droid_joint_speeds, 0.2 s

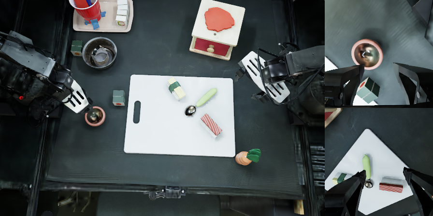R joints 8 -20 45 -10 58 150, -6 -209 123, 15 14 -98, -71 -68 -20, 61. L joints -15 -30 61 -6 49 123, -63 285 75, -12 -12 -99, 70 70 -17, 45. Camera -289 27 845, 28 2 -96, 4 -100 -1

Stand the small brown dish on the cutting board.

[0.00, 0.00, 0.00, 0.00, 0.00, 0.00, 0.00, 0.00, 0.33, 0.17, -0.05, -0.49, 0.08, 0.26]
